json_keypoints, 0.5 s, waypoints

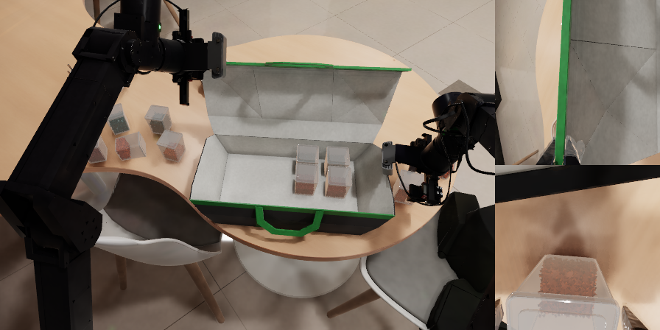R 397 -336 53, 3 13 -99, 96 -26 -1, 76. L 563 103 267, 58 -55 -59, -68 6 -73, 5. Camera 0 -1 704, 57 4 -82, 2 -100 -4
{"right": {"points": [393.5, -351.5, 171.6, 350.3, -323.8, 53.0, 442.9, -349.0, 52.1]}, "left": {"points": [493.3, 169.4, 338.0, 554.7, 103.6, 257.6, 571.7, 102.1, 275.8]}}

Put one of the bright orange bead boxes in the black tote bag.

{"right": {"points": [394.7, -349.7, 165.2, 372.3, -327.3, 46.3, 425.1, -342.0, 46.2]}, "left": {"points": [493.3, 169.3, 338.2, 556.4, 103.3, 259.7, 570.1, 102.1, 274.2]}}
